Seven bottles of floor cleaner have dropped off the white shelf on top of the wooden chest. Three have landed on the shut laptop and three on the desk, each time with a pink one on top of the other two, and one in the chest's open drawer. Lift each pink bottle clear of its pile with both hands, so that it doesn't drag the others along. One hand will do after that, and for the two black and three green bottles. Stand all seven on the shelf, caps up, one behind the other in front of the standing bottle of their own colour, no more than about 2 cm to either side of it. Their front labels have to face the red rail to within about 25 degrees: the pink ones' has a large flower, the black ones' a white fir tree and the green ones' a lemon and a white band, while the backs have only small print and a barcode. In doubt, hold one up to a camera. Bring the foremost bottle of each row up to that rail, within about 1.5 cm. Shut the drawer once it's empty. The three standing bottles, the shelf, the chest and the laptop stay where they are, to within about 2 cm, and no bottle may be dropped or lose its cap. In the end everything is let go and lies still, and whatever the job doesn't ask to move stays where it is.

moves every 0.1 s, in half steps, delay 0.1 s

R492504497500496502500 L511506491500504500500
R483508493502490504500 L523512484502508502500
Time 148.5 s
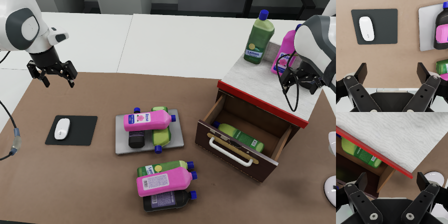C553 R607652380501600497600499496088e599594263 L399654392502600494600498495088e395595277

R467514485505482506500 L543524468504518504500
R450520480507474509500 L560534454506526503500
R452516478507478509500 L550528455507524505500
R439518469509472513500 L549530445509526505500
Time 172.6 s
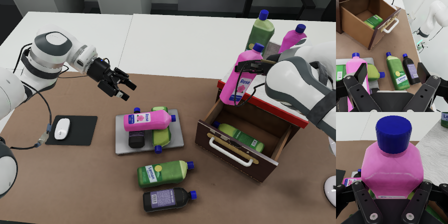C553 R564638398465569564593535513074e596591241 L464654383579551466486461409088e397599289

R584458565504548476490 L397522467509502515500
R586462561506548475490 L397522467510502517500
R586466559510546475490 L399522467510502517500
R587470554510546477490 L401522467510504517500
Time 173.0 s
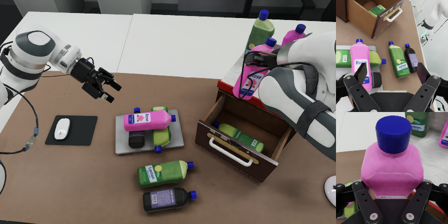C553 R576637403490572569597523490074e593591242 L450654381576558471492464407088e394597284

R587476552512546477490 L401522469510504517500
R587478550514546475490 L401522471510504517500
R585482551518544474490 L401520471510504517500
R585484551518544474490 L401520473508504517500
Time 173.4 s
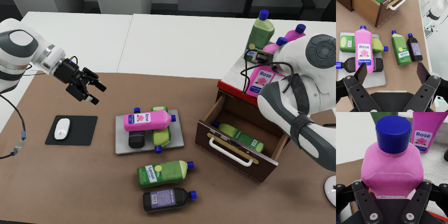C553 R587639406516569570594511468074e590591245 L437654380572565476496469405088e393595278

R581488553520542474490 L401520473508504517500
R577488553520540474490 L403520475507504515500
R561480549514530481490 L428520476505504512500
R553472549513524485490 L434520476503506512500
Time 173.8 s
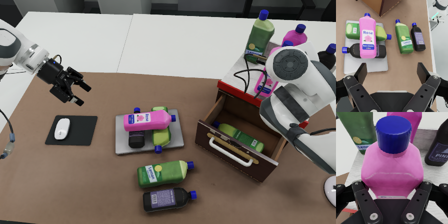C553 R596644409537562569587503451074e588592249 L424654379569570481501473404088e391594275

R547464550513520487490 L442520475503506512500
R545462550513518487490 L444520477501508512500
R543462548513516487490 L448520479501506510500
R536460541511512491490 L460520480501508508500
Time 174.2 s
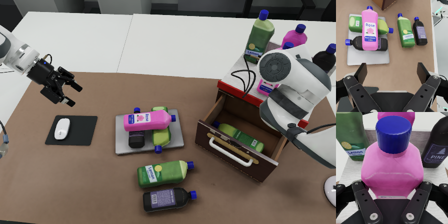C553 R599646412545559567583501444074e589592253 L418654378567573483503475403088e391594273

R536460541509508493490 L464520479501508508500
R538464541509506493490 L468520479499508508500
R540466541509506493490 L468520479499508508500
R540470543507506493490 L466520479499508508500
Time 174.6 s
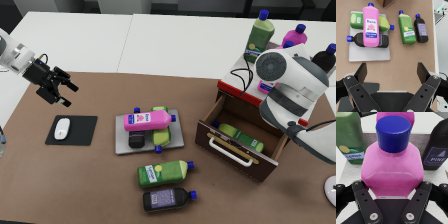C553 R600646414546558568582501443074e591592256 L416654378566574484503476403088e390594272

R540474543507504493490 L466520479499508508500
R540476543508504495490 L466520481499508506500
R538476539508506495490 L472518480499508506500
R535476535506506495490 L476518480499508506500
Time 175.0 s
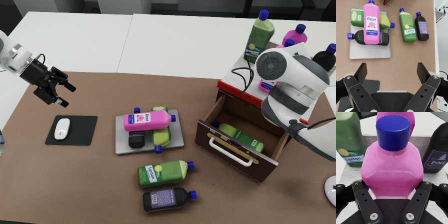C553 R601646415546557568582501443074e592592257 L414654378565575485504477403088e390594272

R531476531506504495490 L478518480499508506500
R531478529506504495490 L480518480499508506500
R529478528506504495490 L480520480499508506500
R529478528506504495490 L480520480499508506500
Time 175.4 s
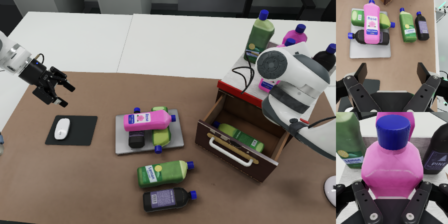C553 R602646416547557568582501443074e592593259 L413654378564575485504477403088e390594272

R526478526504504496490 L486516483498508504500
R520478520 L491510489
R507478511 L495506494
R498480504
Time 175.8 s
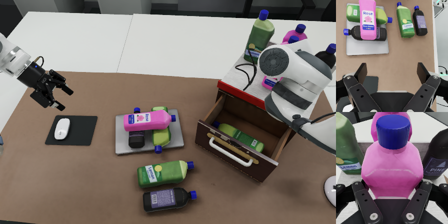C553 R606645420548556568581501441074e594593261 L411656376562576482501476403088e390594272

R494486497
R493492493
R497496490
R501498490
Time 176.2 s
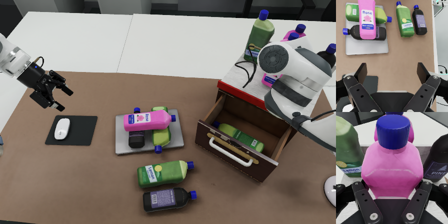C553 R605643421548555568581501442074e594593262 L411657376562576482501476403088e390594272

R503498490
R503498490
R503498490
R501500492
R501502492
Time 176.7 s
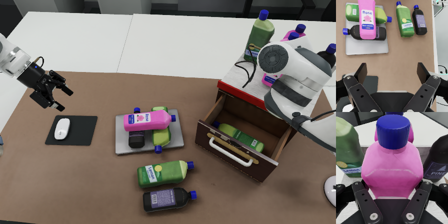C553 R605642420549554568581501442074e594593261 L411657376562576482501476403088e390594272

R501504494
R502504496
hold
hold
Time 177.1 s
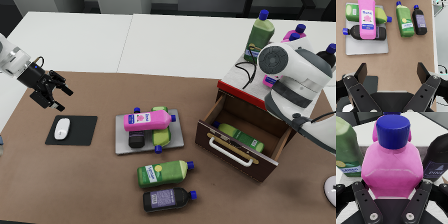C553 R606643419550554568581500441074e594593261 L411657376562576482501476403088e390594272

R496500502
R496500502
R496500502
hold
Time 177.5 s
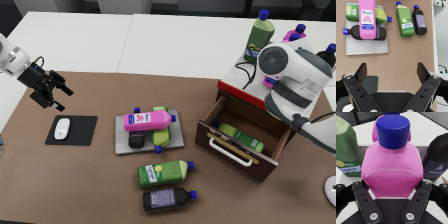C553 R605643419549554568581500441074e594593261 L411657376562576482501476403088e390594272

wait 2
R495510492506498497490
R491518485509498493490
R491524489513496489490
R493526493513496487490
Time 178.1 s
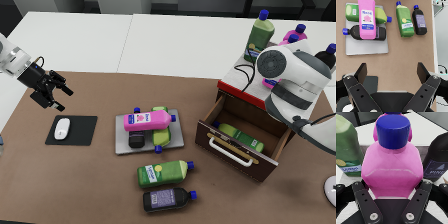C553 R604645419550551570581500442074e593593260 L411657376562576482500476403088e390594272

R498518498511498491490
R500512502508498495490
R498508496
R497506492
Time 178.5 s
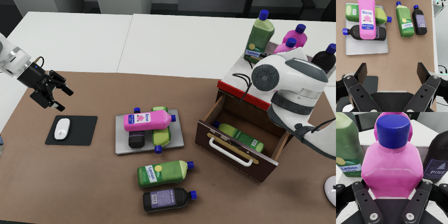C553 R604646418551546573582499443074e593593259 L411657376562576482501476403088e390594272

R497506490
R497504490
R497506490502500500514
R497506490502500500514
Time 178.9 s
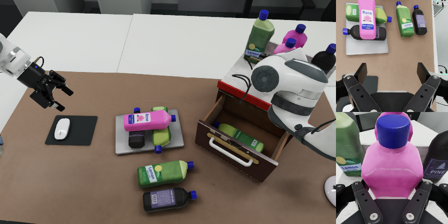C553 R604646418551546573582499443074e592593259 L411657376562576482501476403088e390594272

R497506490500500500514
R497508490500500500508
R495518488
R495530488
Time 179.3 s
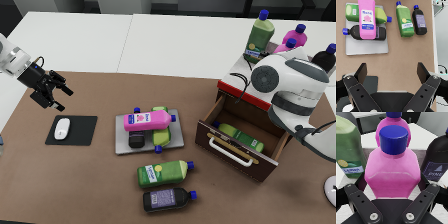C553 R603642417552543574582499443088e591592257 L411657376562576482501476403088e390594272

R495536484
R492538481
R488538475
R485538469496500504500
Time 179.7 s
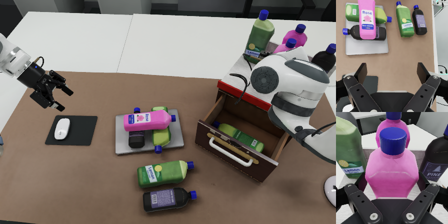C553 R603642416552543574582498443088e590592255 L411657376562576482501476403088e390594272

R480538462496500504500
R478538454495502507500
R475536446495502507500
R472534440495502507500
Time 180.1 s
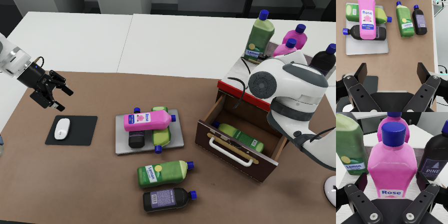C553 R600642412552543574583498444088e588592251 L411657376562576482501476403088e390594272

R466538435493504509500
R460542431491508513500
R448554430486512519500
R439562429482516524500
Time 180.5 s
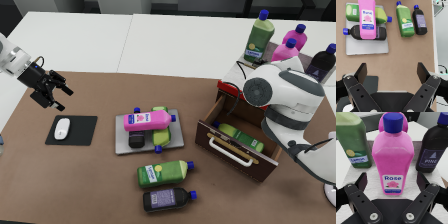C553 R593642404551546573581503442088e584592245 L411657376562576482501476403088e390594272

R446564437480516522500
R442570441480516522500
R439576443478516524500
R433580444476516526500
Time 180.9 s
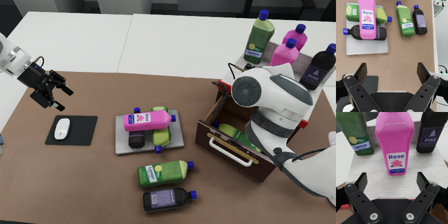C553 R584647397550555567576510436088e583592241 L411657376562576482501476403088e390594272

R427582444476516524500
R423580447478516524500
R421580451478518524500
R418578455478518524500
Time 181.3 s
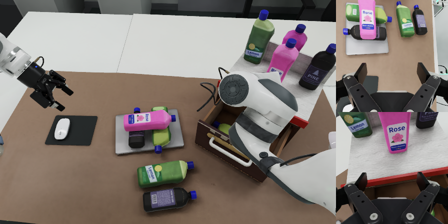C553 R573654389547566559570513430088e582592240 L411657376562576482501476403088e390594272

R416578457478518526500
R410582462476516526500
R410584464476516526500
R408586462474516526500
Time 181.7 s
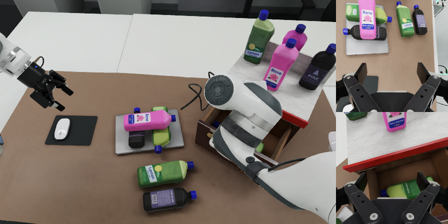C553 R562660382544573552563516424088e582593240 L411657376562576482501476403088e390594272

R406584460474516526500
R429570472478512520500
R429568470478512520500
R425570465476514520500
